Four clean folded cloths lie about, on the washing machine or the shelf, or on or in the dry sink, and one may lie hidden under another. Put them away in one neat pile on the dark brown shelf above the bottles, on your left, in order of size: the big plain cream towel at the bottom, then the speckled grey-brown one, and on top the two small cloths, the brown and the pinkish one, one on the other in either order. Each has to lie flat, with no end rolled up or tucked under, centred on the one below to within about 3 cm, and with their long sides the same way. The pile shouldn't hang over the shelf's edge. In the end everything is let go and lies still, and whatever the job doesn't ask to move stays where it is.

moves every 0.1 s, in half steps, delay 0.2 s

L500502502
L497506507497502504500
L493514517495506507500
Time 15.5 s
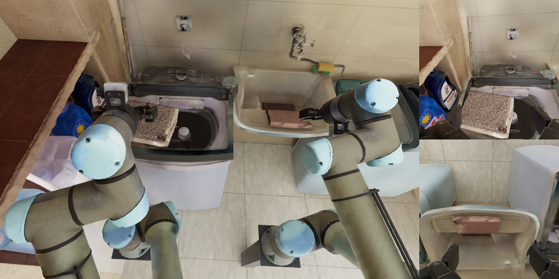C558 R598667376501589546400499503088 L450629355485557581599510511087

L489522528492512513500
L487532538489514516500
L481540545486518520500
L481548549485522524500
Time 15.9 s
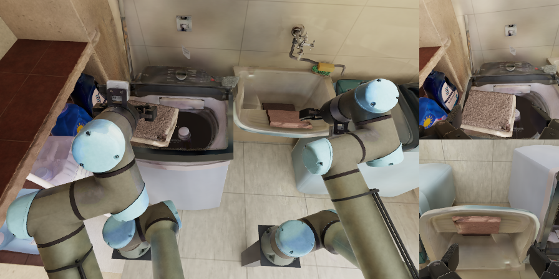C558 R598667376501589546400499503088 L449632358486559579599515506087

L474554554483524525500
L477562559481528527500
L472570560480530529500
L470576560480532531500
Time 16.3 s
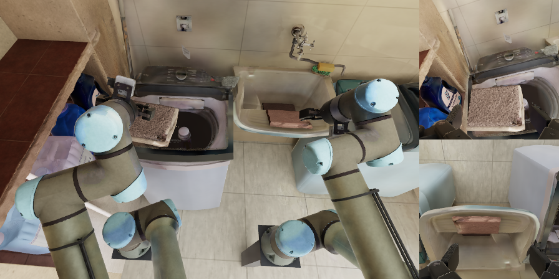C558 R598667376501589546400499503088 L444642369487566574594531488087

L468582559480536531500
L468588559478538530500
L467592555478540530500
L468596551478542530500
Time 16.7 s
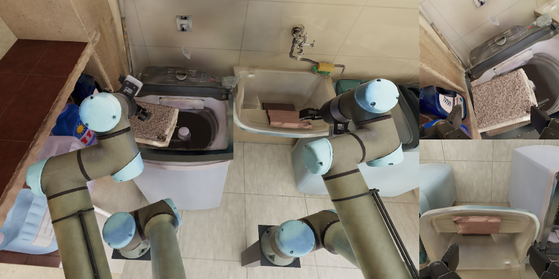C558 R598667376501589546400499503088 L439657379490573568581546463087

L467598545478544528500
L470600541479544527500
L471600537479544525500
L474602532481546523500
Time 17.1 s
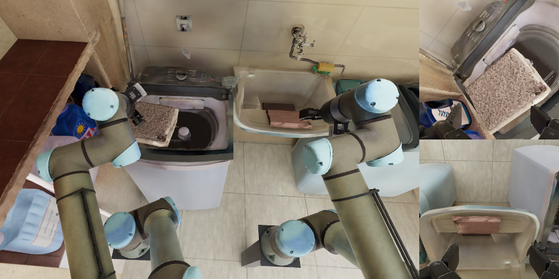C558 R598667376501589546400499503088 L433674388493580560559552438087

L475600526482546521500
L478596520484544519500
L481592517485542517500
L484588511487542516500
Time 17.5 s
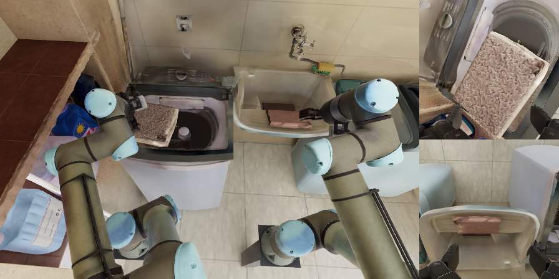C558 R598667376501589546400499503088 L429692393497586551531550419087

L486582508487540514500
L487576506490536512500
L489568504490532508500
L492560500493530507500
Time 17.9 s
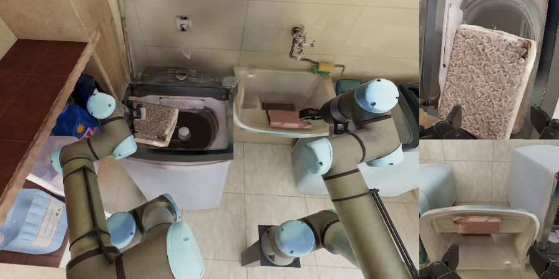C558 R598667376501589546400499503088 L426707394501590545504544411087

L494548499495526507500
L496540499497520506500
L496528499497514504500
L498518500498508502500
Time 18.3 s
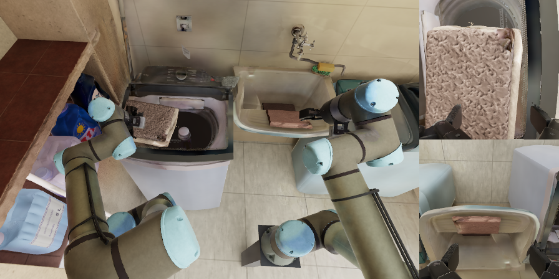C558 R598667376501589546400499503088 L425716394504591541489541410087

L498508500
hold
hold
hold
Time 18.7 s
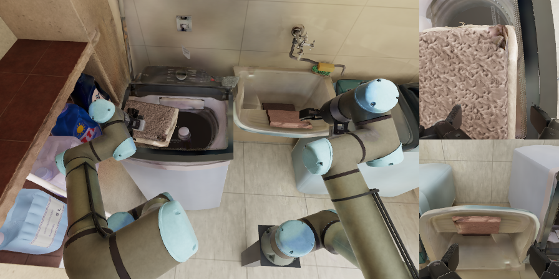C558 R598667376501589546400499503088 L424719394505592540484540410087

hold
L502512502494500501462
L503524505489500502462
L505532507486498501464
L505532507486498501480
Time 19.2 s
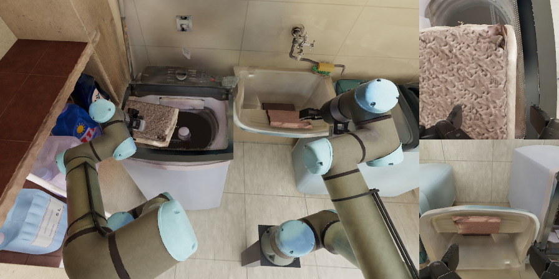C558 R598667376501589546400499503088 L424720394505592538484538409078

L503524507487498502500
L503526505494500501500
L501526504
L501534504
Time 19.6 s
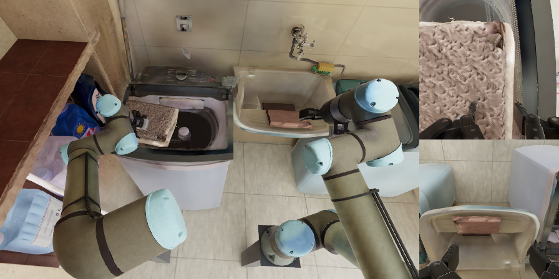C558 R598667376501589546400499503088 L425726396503595530484530406050

L501532504
L502522502500500500460
L502508500500500500460
L502502498500500500460
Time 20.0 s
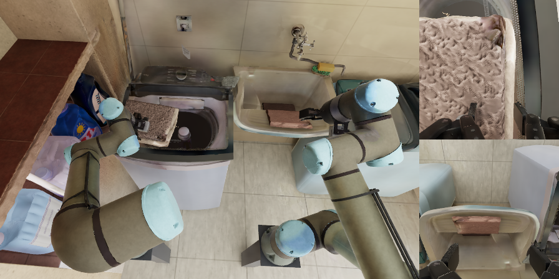C558 R598667376501589546400499503088 L425731396503595530484530406049

L503502496498500500468
L502500498498500500483
L502500500500500500490
L500500500500500500490
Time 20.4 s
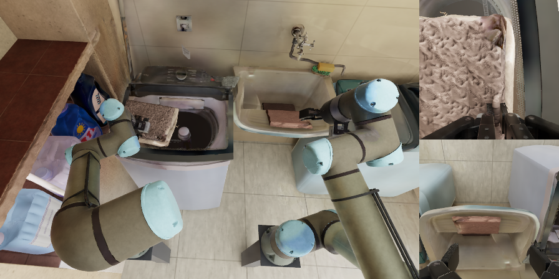C558 R598667376501589546400499503088 L425732396503595530484530406010

L500500500500500500490
hold
hold
hold
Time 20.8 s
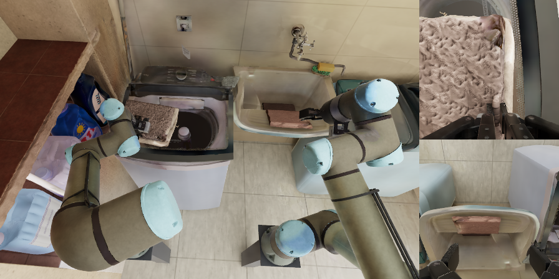C558 R598667376501589546400499503088 L425732396503595530484530406010

hold
L500490508511500498490
L503478515521500496490
L503474519525500495490
L503474517525500497490
L503474519525500497490
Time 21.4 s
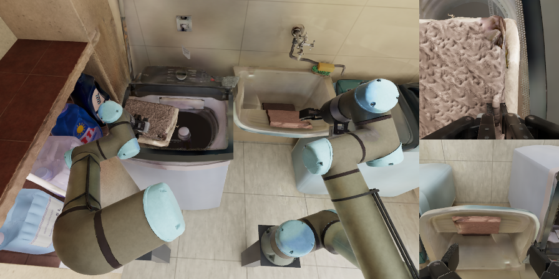C558 R598667376501589546400499503088 L426729398505593537485537408010

L503474517525500497490
L503474519525500495490
L503474517525500495490
L503474517523500494490
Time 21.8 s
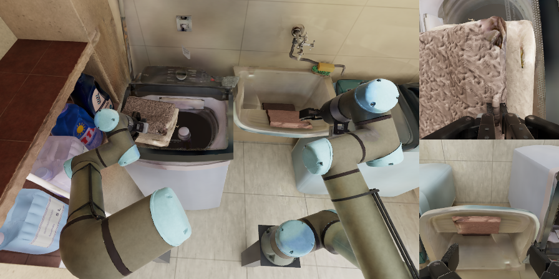C558 R598667376501589546400499503088 L426724401507585552486553416010

L503474517523502494490
L503472519525502495490
L503474517525500497490
L503474517525500497490
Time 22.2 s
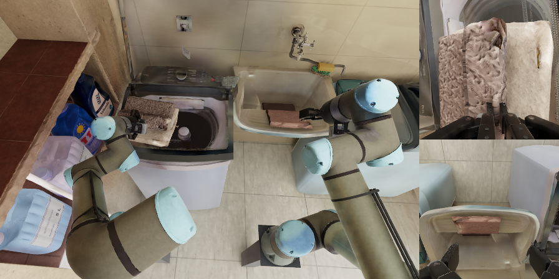C558 R598667376501589546400499503088 L427720404510577563487564424010

L503474517525500495490
L501476516525500495490
L500486510515498497490
L499496504
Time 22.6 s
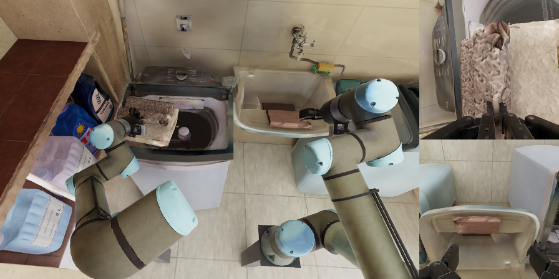C558 R598667376501589546400499503088 L427714408513563576489578438010

hold
hold
hold
L499484514502500500490
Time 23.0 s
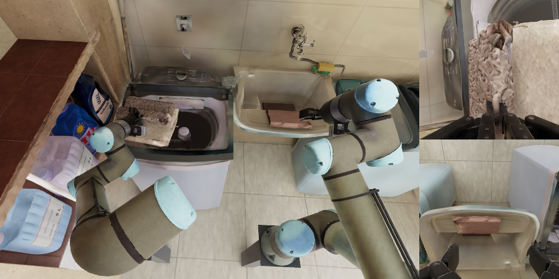C558 R598667376501589546400499503088 L427714409512561578490579439010

L502442553512500500490
L509392603524500501490
L526356641535500496490
L545350651540500493490
L556368633537502489490
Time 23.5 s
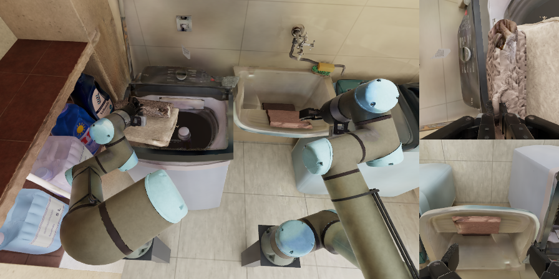C558 R598667376501589546400499503088 L429698424512551585490586450010

L546412588526502491490
L523460539511502496490
L506490509
hold
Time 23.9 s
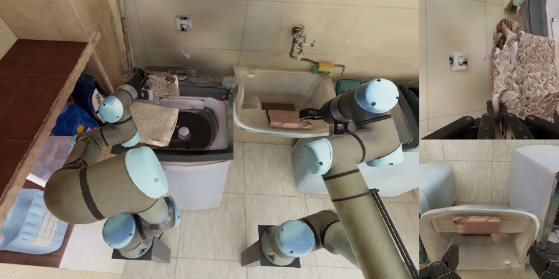C558 R598667376501589546400499503088 L436680442515535592494594466010

hold
hold
hold
hold
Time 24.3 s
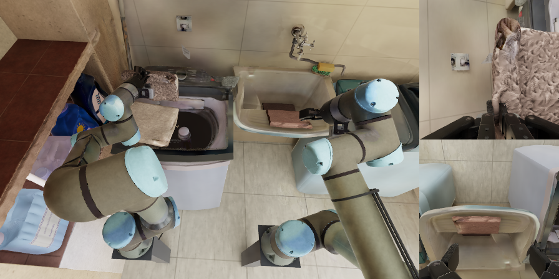C558 R598667376501589546400499503088 L437679442516535592494594466010

hold
hold
hold
hold
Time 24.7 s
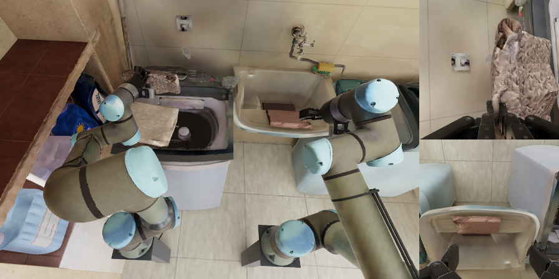C558 R598667376501589546400499503088 L437679442515535593494594466010

hold
hold
hold
hold
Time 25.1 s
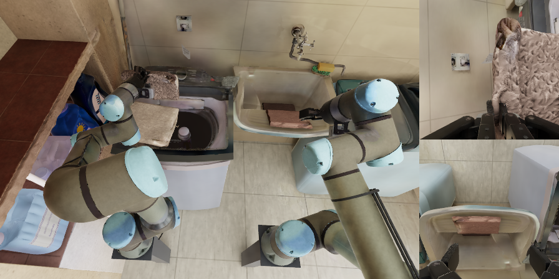C558 R598667376501589546400499503088 L437679442515535593494594466010

hold
hold
hold
hold
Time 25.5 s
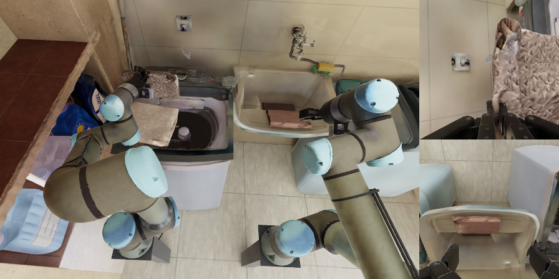C558 R598667376501589546400499503088 L437679442515535593494594466010

hold
hold
hold
hold
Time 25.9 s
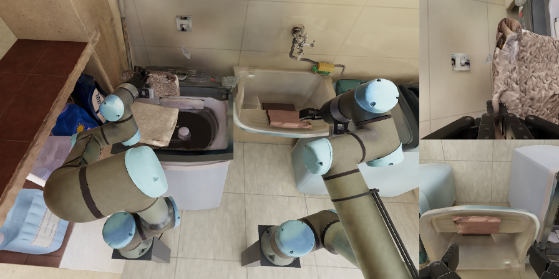C558 R598667376501589546400499503088 L437679442515535593494594466010

hold
hold
hold
hold
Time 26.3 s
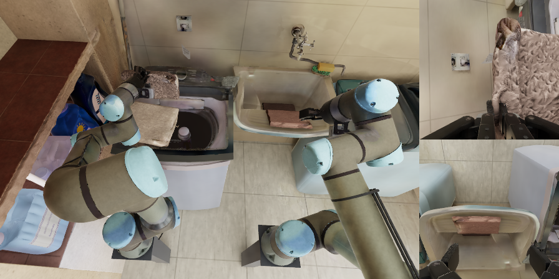C558 R598667376501589546400499503088 L437679442515535593494594466010

hold
hold
hold
hold
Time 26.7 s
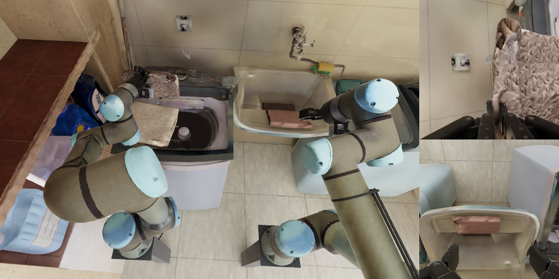C558 R598667376501589546400499503088 L437679442515535593494594466010

hold
hold
hold
hold
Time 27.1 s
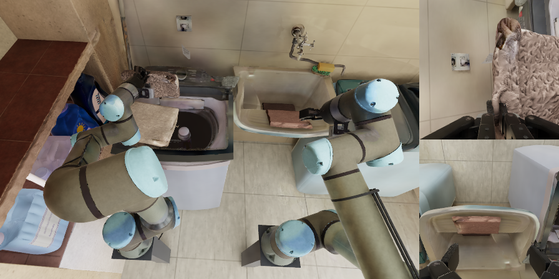C558 R598667376501589546400499503088 L437679442515535593494594466010

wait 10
L507502503
L530506516
L565510535496500499490
L601516549
L634518556494500499490
L661522553496498501490
L681522544
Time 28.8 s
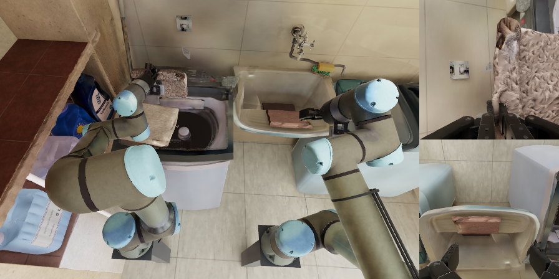C558 R598667376501589546400499503088 L453681450515536592494593464010

L692524528
L687522511
L669520497
L636516491500498500490
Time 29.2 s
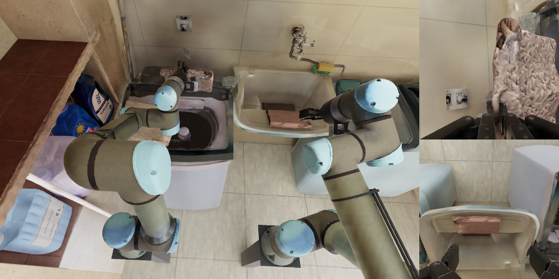C558 R598667376501589546400499503088 L482684456514538591494593463010

L587512492
L540506495
L508504500
hold
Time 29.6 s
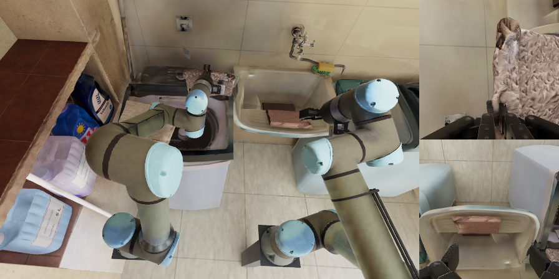C558 R598667376501589546400499503088 L505686454514537592494593463010

hold
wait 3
L500506498
L501516494492500500490
L501532486481500503490
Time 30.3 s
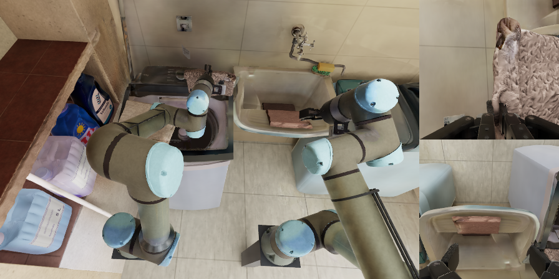C558 R598667376501589546400499503088 L505687454514538592494593463010

L501546476471502505490
L498554465466502506490
L497566453460502507490
L493576440454500508490
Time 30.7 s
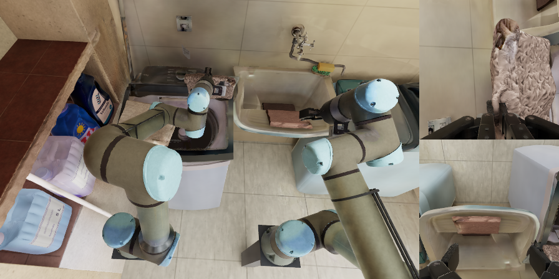C558 R598667376501589546400499503088 L505693451513549586492587451010

L490578425452500507490
L488576412449500509490
L484570401449500509490
L483564397451498509490
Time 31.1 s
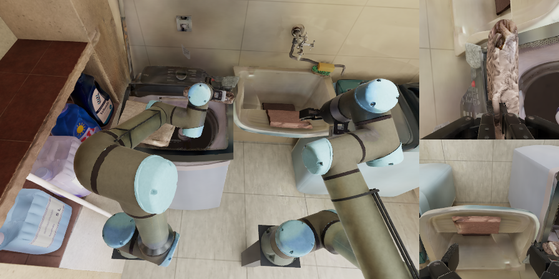C558 R598667376501589546400499503088 L504707440510572568488569429010

L481552397456498506490
L482544403460498507490
L482534413466498506490
L484524434475498505490
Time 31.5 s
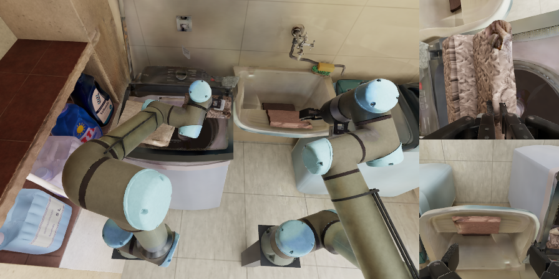C558 R598667376501589546400499503088 L500719420505591541486541410010

L492512458485500503490
L495504481494500501490
L499500494
hold
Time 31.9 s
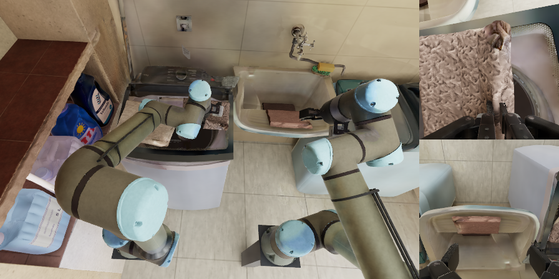C558 R598667376501589546400499503088 L498723411502595530485530406010

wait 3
L498508491
L497516483
L497522475
L497520475
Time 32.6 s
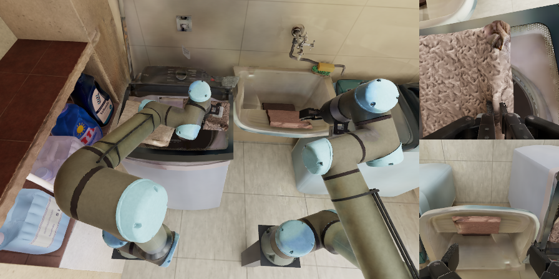C558 R598667376501589546400499503088 L498723410503595530486530406010

L497522475
L497522475
L497522475
L497514483
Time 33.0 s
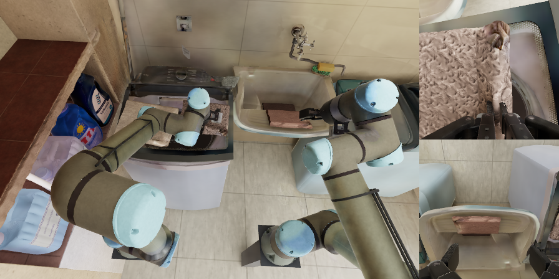C558 R598667376501589546400499503088 L497728405503595530486530406009

L497512483
L496510479
L495514471
L495514471
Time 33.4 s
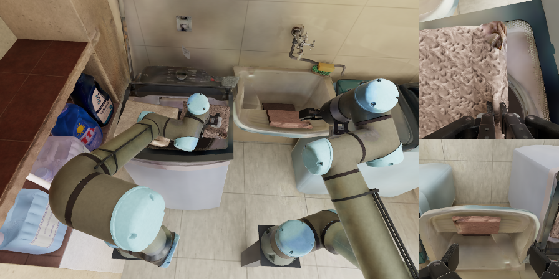C558 R598667376501589546400499503088 L497730402503595530486530406009

L495516471
L495514471
L495514471
L497508481
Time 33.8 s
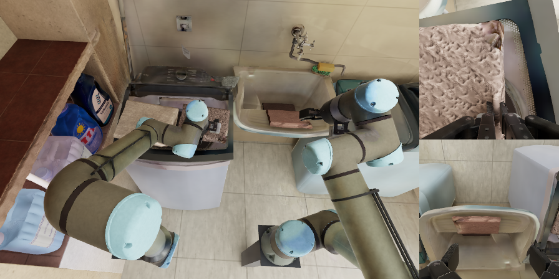C558 R598667376501589546400499503088 L496733396503595530486530406009

L498504491500500500514
L500500500500500500514
L500500500500500500514
L500500500500500500505
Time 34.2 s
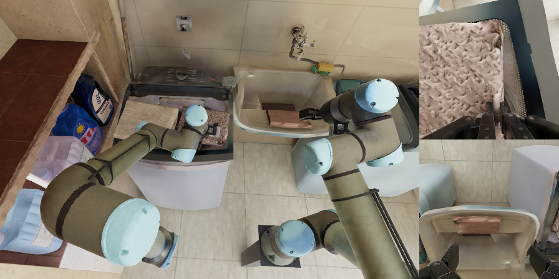C558 R598667376501589546400499503088 L495734393503595530486530406018

hold
hold
hold
hold
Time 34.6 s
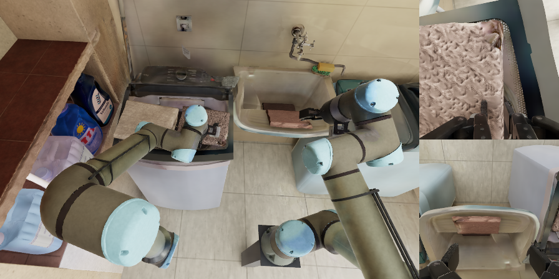C558 R598667376501589546400499503088 L495734393503595530486530406024

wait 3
L500488498500500500526
L499478496500500500526
L499466496500500500525
L499466496500500500512
L500476498
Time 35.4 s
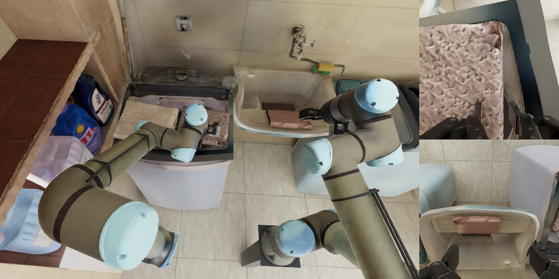C558 R598667376501589546400499503088 L495732393503595530486530406043

L501478496
L501476496
L499466496
L499466496
